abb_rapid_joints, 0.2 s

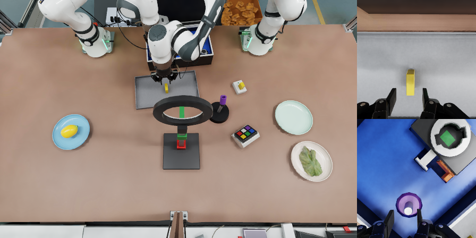R joints 51 -3 26 -153 3 150 -68, 100 -124 99, 0 1 -100, 61 79 0, 40. L joints -86 37 25 -99 -20 130 123, 306 -63 89, 0 1 -100, -10 99 1, 45. Camera 820 19 943, -33 -1 -94, 0 100 -1
T_ROB_R: MoveAbsJ [51.3,-3.1,25.5,-153.0,3.3,149.8,-68.1], vmax, fine, tool0;
T_ROB_R: g_MoveTo 39.8;
T_ROB_L: MoveAbsJ [-85.9,37.0,25.3,-99.1,-20.0,130.2,122.7], vmax, fine, tool0;
T_ROB_L: g_MoveTo 45.1;

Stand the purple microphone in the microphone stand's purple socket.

T_ROB_R: MoveAbsJ [51.0,1.1,25.5,-152.1,0.7,152.7,-64.8], vmax, fine, tool0;
T_ROB_R: g_MoveTo 39.6;
T_ROB_L: g_MoveTo 45.2;
